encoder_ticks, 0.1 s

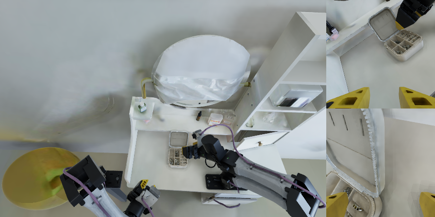R joints 47 41 8 -8 0 25, 162 -134 47, 51 56 -65, 47 -82 -33, 74. L joints -135 105 64 -90 -62 -114, -48 58 138, 84 -40 -35, -52 -79 -33, 31. Camera -191 19 896, 57 -1 -82, 2 -100 3
2585,2512,2141,1954,2043,2338,74,508,3248,2776,1020,1347,746,31

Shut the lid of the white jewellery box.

2577,2531,2126,2055,2037,2352,75,508,3248,2776,1020,1347,746,32
